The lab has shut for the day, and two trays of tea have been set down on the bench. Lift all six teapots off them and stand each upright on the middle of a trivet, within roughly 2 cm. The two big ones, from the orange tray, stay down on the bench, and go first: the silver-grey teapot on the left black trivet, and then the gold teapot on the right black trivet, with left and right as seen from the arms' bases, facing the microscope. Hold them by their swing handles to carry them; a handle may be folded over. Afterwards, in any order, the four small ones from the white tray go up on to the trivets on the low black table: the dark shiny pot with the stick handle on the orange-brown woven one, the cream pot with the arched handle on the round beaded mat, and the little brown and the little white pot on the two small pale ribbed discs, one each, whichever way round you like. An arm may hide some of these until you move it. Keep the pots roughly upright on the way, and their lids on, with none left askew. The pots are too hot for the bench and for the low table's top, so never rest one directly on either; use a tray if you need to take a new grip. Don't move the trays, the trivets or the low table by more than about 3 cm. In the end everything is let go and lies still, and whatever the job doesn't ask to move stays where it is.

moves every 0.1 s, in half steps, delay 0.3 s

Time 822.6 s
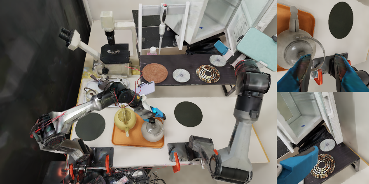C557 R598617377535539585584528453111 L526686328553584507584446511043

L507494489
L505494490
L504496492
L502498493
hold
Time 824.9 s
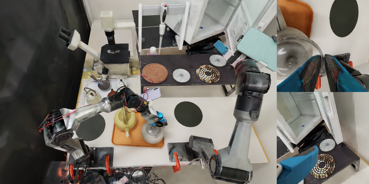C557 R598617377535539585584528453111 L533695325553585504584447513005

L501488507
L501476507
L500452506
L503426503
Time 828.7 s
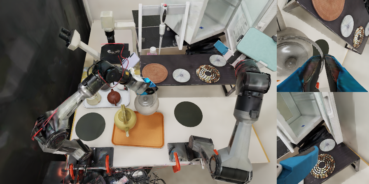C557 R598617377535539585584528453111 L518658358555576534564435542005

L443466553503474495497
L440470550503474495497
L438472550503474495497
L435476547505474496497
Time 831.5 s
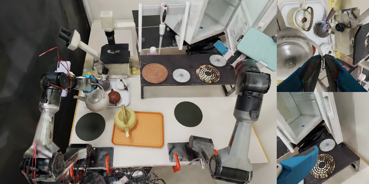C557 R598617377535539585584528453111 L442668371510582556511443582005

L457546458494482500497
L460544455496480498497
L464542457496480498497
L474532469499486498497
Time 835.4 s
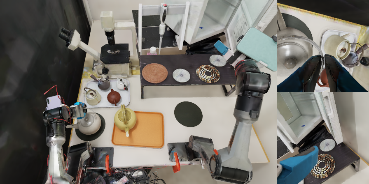C557 R598617377535539585584528453111 L423696350492585552483447583005

L497510497498500501527
L499514490496500501507
L497518484491502502500
L499520483491502502500
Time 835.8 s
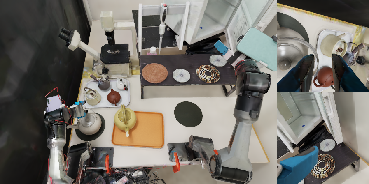C557 R598617377535539585584528453111 L423694352491582556483443580036

L500516484493502501500
L502500477491504502500
L504480471493506504500
L508464472495514510500
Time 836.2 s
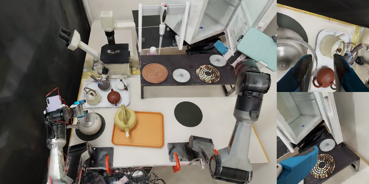C557 R598617377535539585584528453111 L423694352491582556483443580040

L506454479497522515500
L509460489497534521500
L513466497495540525500
L519468504496546527500
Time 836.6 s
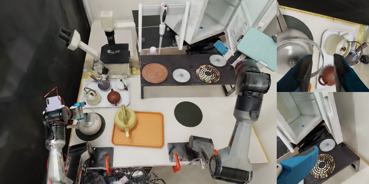C557 R598617377535539585584528453111 L424693348491584553488446583040

L522470508498546525500
L526472509501546526500
L529474510501546526500
L533474511502546524535
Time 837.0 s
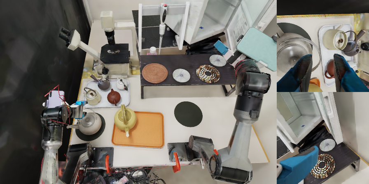C557 R598617377535539585584528453111 L427687347492584554513447584040

L534472513504546523535
L539472512505546522521
L544470512507548520500
L549470511508548519500
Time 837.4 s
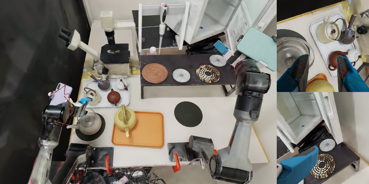C557 R598617377535539585584528453111 L432683349496582557542449576062

L552470509508548519500
L556470510511548519500
L557470509513548518500
L560472507513548518500
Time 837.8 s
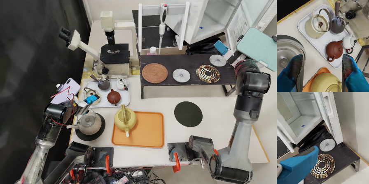C557 R598617377535539585584528453111 L440679350504579561568453557074

L565470505514548517500
L569470504516548516500
L571472503514548514500
L572474499514548514500
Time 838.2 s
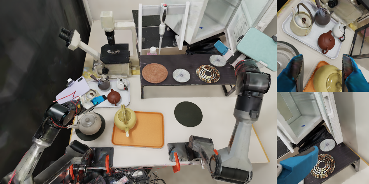C557 R598617377535539585584528453111 L450676349514577562584458533074

L576478494516550516500
L578482489516550516500
L575486489516546516500
L553488495512532511500
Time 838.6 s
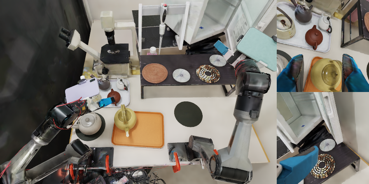C557 R598617377535539585584528453111 L461674348525574562593464506074

L546492495512526511500
L541496496510524512500
L541500496510524512500
L534502497508518512500
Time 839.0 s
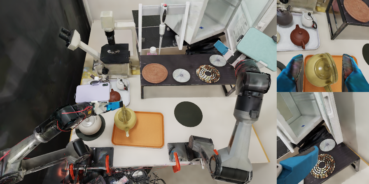C557 R598617377535539585584528453111 L469673345532573561594470486074

L530502498508516509500
L526504499508512509500
L523504499506510508500
L521508500505510509500
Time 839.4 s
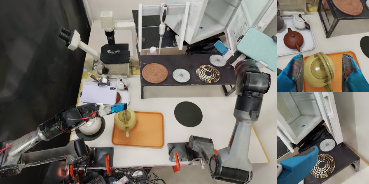C557 R598617377535539585584528453111 L475673344535572560593478472074

L517510499505510512500
L517510499505508512500
L511508501504506507500
L503506503
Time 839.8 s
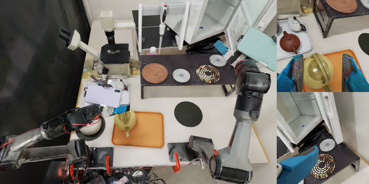C557 R598617377535539585584528453111 L478674343536572560592482466074

L498506504
L500504503
L500504503
L500504503
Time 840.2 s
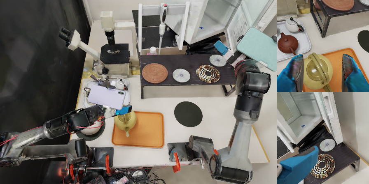C557 R598617377535539585584528453111 L480674343536572560592484463074

L500504503
hold
hold
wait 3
L500518500500494500500
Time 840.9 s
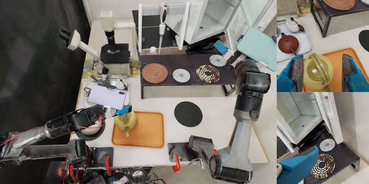C557 R598617377535539585584528453111 L480675343535572560592485463074

L500536500500488500500
L500546500499486498500
L498544501499484498500
L500532503500490497500
L503524500500494497500
L503512500500498497460
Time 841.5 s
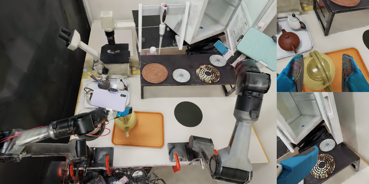C557 R598617377535539585584528453111 L479680343532572562594486468074

L507504499500500497460
L507498499500502497460
L507498499500502497460
L504498499500502497472
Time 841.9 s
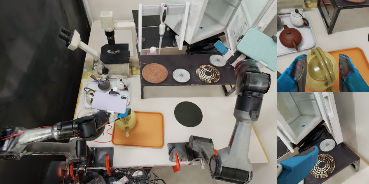C557 R598617377535539585584528453111 L479685343529572563595486472051

L502500499500500500483
L502500499500500500483
L500500500500500500483
L502488499
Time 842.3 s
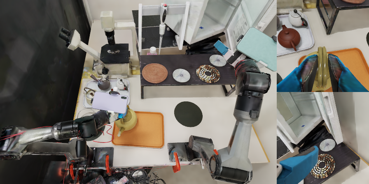C557 R598617377535539585584528453111 L480684343530572563595485472018

L503476500
L516456500500504500490
L530438501500508497490
L552426506500514494490
L569422510504518492490
L581430513504518492490
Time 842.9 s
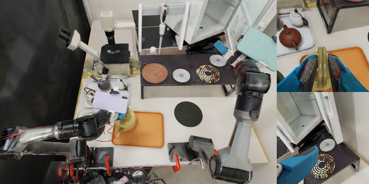C557 R598617377535539585584528453111 L480683342528574561595488470018

L593438513505520490490
L598448514504518489490
L601452514505518488490
L601454514505516488490
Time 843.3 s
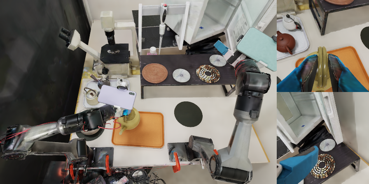C557 R598617377535539585584528453110 L489677344531576558592490463018

L601454514505516488490
L602456516504514486490
L604456514504514486490
L604456514506514485490
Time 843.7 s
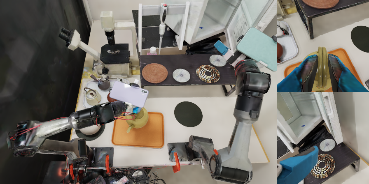C557 R598617377535539585584528453110 L500677345535576555590491457018

L604456514506514485490
L604456514506512485490
L604456514506512485490
L604454514506512485490
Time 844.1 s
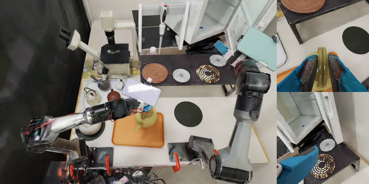C557 R598617377535539585584528453110 L513677346538576552587491451018

L604454514506512485490
L605454513506512485490
L604454512504512483490
L604454512504512483490
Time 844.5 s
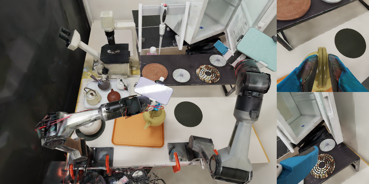C557 R598617377535539585584528453110 L527678348540577550584491446018

L604452512504512483490
L604450512504510483490
L603450513506510485490
L600450513506510485490
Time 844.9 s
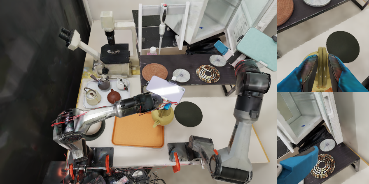C557 R598617377535539585584528453110 L540680350543577547581490442018

L594452512504510486490
L591454509504510486490
L586452509504508486490
L566450507504506486490
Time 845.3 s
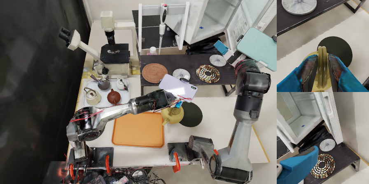C557 R598617377535539585584528453110 L554681352546576546578490439018

L556448505504506486490
L551446504504506486490
L549442503504506486490
L548444501504504486490
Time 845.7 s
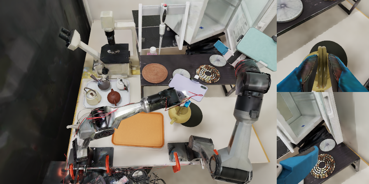C557 R598617377535539585584528453110 L564683354547577544577490437018

L540446501504504486490
L533446499504504486490
L534448497503504485490
L537448497503504485490
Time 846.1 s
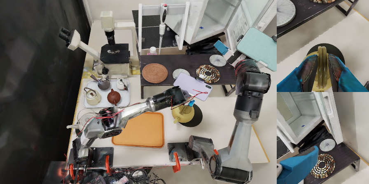C557 R598617377535539585584528453110 L569684355547576544576490436018

L537450497503504485490
L536450496501504486490
L529452497501504486490
L525452495501504486490
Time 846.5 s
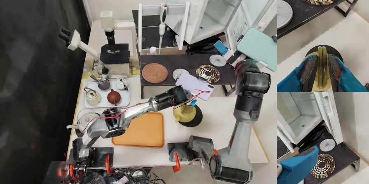C557 R598617377535539585584528453110 L571683355548576544575490435018

L522452495501504486490
L522452495501502486490
L520454496501502486490
L520454496501502486490
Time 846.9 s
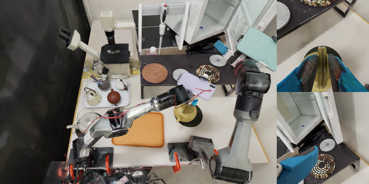C557 R598617377535539585584528453110 L573683355548576543575491434018

L517456499502502487490
L516458500502502487490
L511466504505500490490
L505476503503500495490
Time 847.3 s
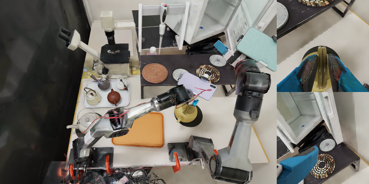C557 R598617377535539585584528453110 L574683354549576542574489434018

L498482501
L496488501
L496494501
L496498501
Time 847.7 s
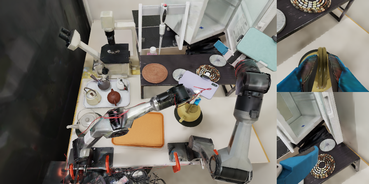C557 R598617377535539585584528453110 L576679354553573543573486433018

L496502501
L496504501
L496504501
L497504500
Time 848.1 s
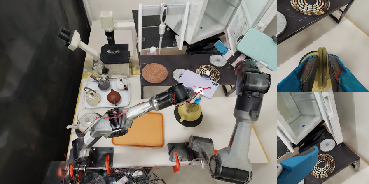C557 R598617377535539585584528453110 L576678354553573543573486433018

hold
L497504500
L497504500
L499504498
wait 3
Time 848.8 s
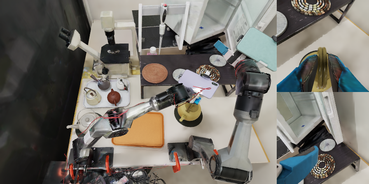C557 R598617377535539585584528453110 L576678355553573543573487433018

hold
L508510506
L514516514
L521528519500498500490
L525538521
L520542517
L517538517498498501490
L516526516
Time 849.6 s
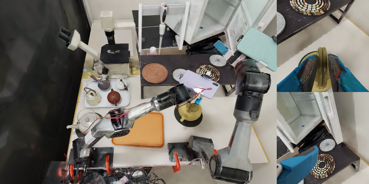C557 R598617377535539585584528453110 L578680355553573543573487433018

L514524514
L511524509500498500539
L511522509500498500539
L508524509498500501531
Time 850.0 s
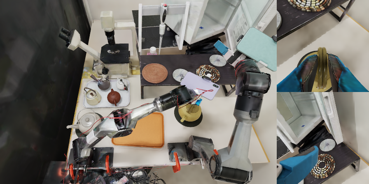C557 R598617377535539585584528453110 L579684356552574543574487433018

L501532504497500505511
L496538501495498507500
L494544500494498508500
L494548500495498510500
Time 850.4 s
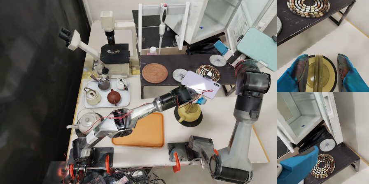C557 R598617377535539585584528453110 L581680358555571545573486433056

L482528491495500510500
L470498480495500507500
L452464475
L443436472
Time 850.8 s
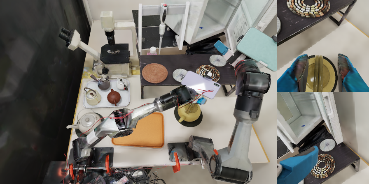C557 R598617377535539585584528453110 L581683358553572545574487434056

L449434477
L445436481
L434444487
L447460490
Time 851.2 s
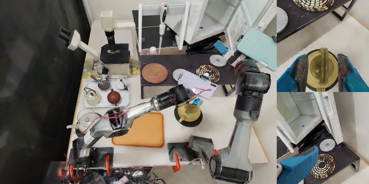C557 R598617377535539585584528453110 L573678355552573544574488434056

L445460494500498500500
L438460498
R485506504497496497500 L428462498
R474514509493490495500 L422458503501498502500
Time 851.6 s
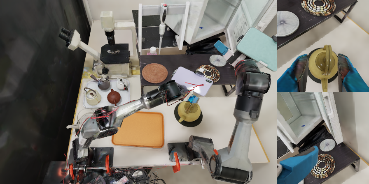C557 R598617377535539585584528453110 L565671354552573544574487434056

R459526514489482493500 L420460505
R451538513485478492500 L422464503501496502500
R438546513484472490500 L420470505
R429556515481470490500 L420472505500496503500
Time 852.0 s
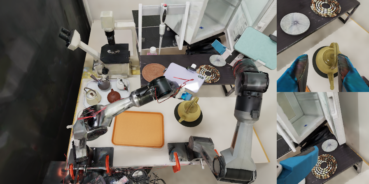C557 R595617378533539586586526456110 L556665355551573545575487435056

R428560517478468490500 L417474507
R425558516480468488500 L419476506501496502500
R425556514480468488500 L417480504
R424556512481468487500 L417480504501496502500
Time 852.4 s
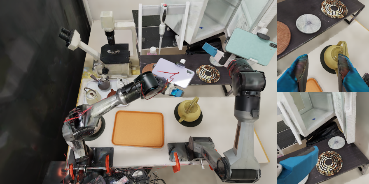C557 R586621380522542588593519468110 L544660357550573547577488437056

R427556509481470487500 L419480506501494502500
R426556508481470487500 L419482506501494502500
R426554508484470487500 L416486506501494502500
R427554507484470487500 L416490506503494503500
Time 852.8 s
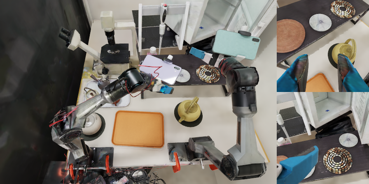C557 R574626383509547588598511483110 L531656359548573549579489439056

R426554505486472486500 L417492504503494503500
R421548506487472488500 L417494504503494503500
R424544506488472486500 L416494503501494502500
R428542508490474485500 L416496503501492502500
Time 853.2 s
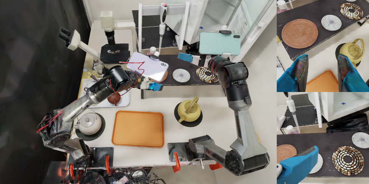C557 R562633386498553585600505499110 L518653361546572552581490443056

R428540508493474485500 L416498503503492503500
R428536508494476487500 L418500502503492503500
R430534510495476488500 L418500502503492503500
R430536510497478487500 L416502500503490503500
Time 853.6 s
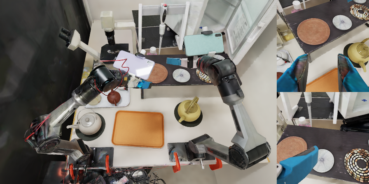C557 R549639386488558580599500515110 L505651363543571556584491447056

R428534511497478487500 L418502499503490503500
R427534509497480487500 L416504500503490503500
R427536509498480488500 L416506500504490502500
R427530509499482490500 L418506499504488502500
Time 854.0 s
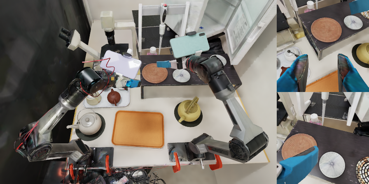C557 R537644388481561577596495527110 L492650365539570560587493452056

R428526511501484492500 L422506501504488502500
R428530511499484493500 L425502501506486500500
R428528511500486494500 L425502501507486502500
R428526511502486493500 L424502504507486502500
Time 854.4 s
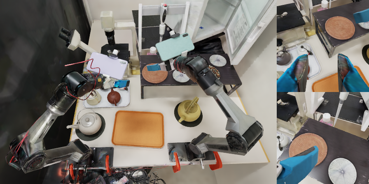C557 R523650389476564573591490539110 L476651366532569565591495460056

R428526511503486495500 L424500506507484502500
R428528511503486495500 L424500506508484501500
R428530511502488496500 L427500507508482501500
R430532510502488496500 L427500507510482502500
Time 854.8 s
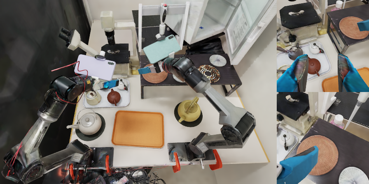C557 R512656391472565570587487547110 L463652367525568569595497469056

R431534511502490496500 L428498508510480502500
R432536510502490496500 L425498511510480502500
R434538511502490496500 L424496512510478502500
R437540512502490496500 L425496511510478502500
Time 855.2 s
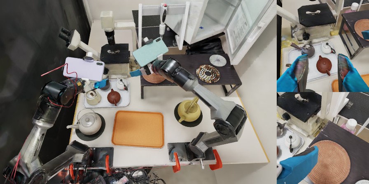C557 R502661392469566569584486552110 L451652367517566573598499479056

R438542513503490497500 L427496509511478501500
R441544513503492497500 L425494511511478501500
R443548514500492497500 L427494512513478502500
R446556514499492496500 L428492511511478504500
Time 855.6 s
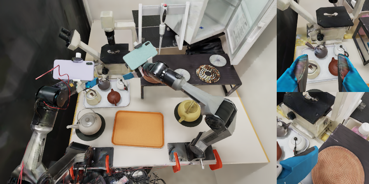C557 R490670394466567566581484557110 L436652369504563578600501495056

R452560514499494496500 L427490512511476504500
R455558515499494498500 L424488512511476504500
R459558516 L422488511513476502500
R463562518499496498500 L420488507511476504500
